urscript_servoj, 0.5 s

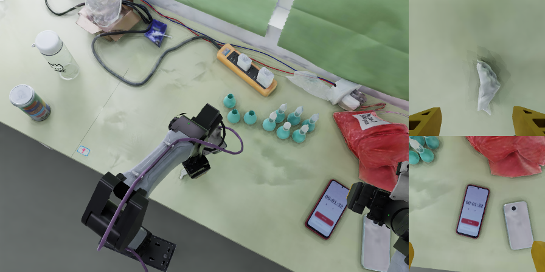R joints -13 78 97 -83 -7 -12, 279 -273 292, 45 3 -89, 1 -100 -2, 93. L joints -14 93 64 -61 -1 25, 269 167 72, 1 1 -100, -62 -78 -2, 55. Camera 36 39 1049, 31 12 -94, 36 -93 0
servoj([-0.2266, 1.3616, 1.6864, -1.4451, -0.1252, -0.2016]) # right
rq_move(0) # right
servoj([-0.2362, 1.6168, 1.1117, -1.0623, -0.0131, 0.4348]) # left
rq_move(104) # left

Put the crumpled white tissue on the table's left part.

servoj([-0.2348, 1.6036, 1.1072, -1.0904, -0.0042, 0.4369]) # left
rq_move(105) # left
